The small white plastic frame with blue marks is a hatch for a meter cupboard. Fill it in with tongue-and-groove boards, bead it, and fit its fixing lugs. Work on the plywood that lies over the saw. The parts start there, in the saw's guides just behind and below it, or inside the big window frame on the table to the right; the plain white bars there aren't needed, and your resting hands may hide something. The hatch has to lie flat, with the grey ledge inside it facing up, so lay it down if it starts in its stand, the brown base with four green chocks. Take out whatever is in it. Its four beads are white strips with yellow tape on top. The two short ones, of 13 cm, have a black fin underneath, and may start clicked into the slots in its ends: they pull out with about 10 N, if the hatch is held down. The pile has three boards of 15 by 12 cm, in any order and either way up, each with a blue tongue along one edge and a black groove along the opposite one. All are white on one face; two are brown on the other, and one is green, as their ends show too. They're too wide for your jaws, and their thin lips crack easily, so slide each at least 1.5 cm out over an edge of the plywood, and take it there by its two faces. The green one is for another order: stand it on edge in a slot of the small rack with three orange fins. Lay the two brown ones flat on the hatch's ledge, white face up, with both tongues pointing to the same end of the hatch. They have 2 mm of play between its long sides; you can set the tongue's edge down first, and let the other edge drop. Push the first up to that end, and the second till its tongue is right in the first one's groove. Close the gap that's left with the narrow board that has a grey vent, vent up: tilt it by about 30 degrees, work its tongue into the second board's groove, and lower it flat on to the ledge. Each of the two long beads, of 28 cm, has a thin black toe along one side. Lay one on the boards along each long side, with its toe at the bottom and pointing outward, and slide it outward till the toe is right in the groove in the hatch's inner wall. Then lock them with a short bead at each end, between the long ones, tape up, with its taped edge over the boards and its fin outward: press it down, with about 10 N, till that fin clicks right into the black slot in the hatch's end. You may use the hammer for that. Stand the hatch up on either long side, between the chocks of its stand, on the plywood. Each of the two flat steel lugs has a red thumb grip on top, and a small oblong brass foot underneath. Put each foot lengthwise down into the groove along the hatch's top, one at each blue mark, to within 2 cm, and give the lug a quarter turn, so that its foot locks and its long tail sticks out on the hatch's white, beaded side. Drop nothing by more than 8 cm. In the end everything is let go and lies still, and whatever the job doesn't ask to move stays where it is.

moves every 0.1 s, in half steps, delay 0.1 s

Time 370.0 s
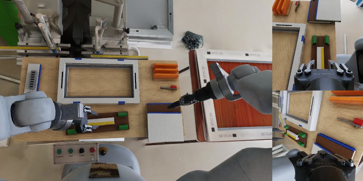C572 R567703290432570479567571521000e599576258 L498702274550586506511500401041e393580245

hold
R497458486500508508526
R495416472501516516526
R496428460503524522521
R494456454503526526506
R489476446501528530500
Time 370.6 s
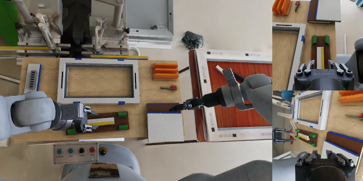C572 R566691284422562489560578514025e603571246 L498702274550586506511500401041e393580245

R490484448501528530500e566518423
R490490448501528530500e572528418
R490492450503528530500
R490496450503528528500
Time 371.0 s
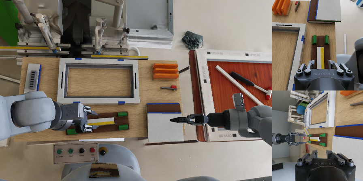C572 R565688274411544506545589505026e615575232 L498702274550586506511500401041e393580245

R492498450501528528500e553538435
R492502450501528530500e557550435
R490506452503528530500
R492516450501528530500
